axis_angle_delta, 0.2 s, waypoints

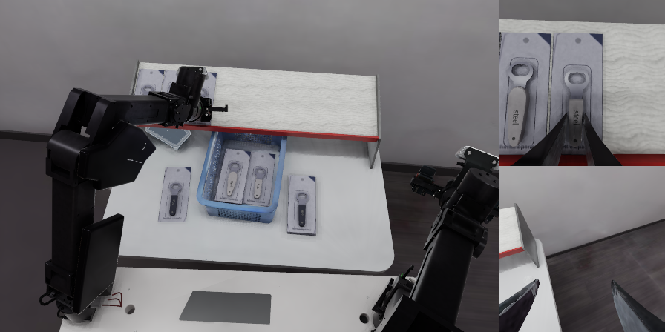R 258 -443 205, 78 -35 -52, -41 -91 -1, 88. L 509 129 117, 68 -5 -73, -3 -100 4, 19. Camera -215 -36 943, 55 2 -83, 5 -100 1

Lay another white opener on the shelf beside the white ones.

right position: 0.0 0.0 -0.1; rotation: -0.79 0.30 -0.53 0.4
left position: -0.1 0.0 -0.2; rotation: 0.55 0.75 -0.37 0.7; gripper: 3.6
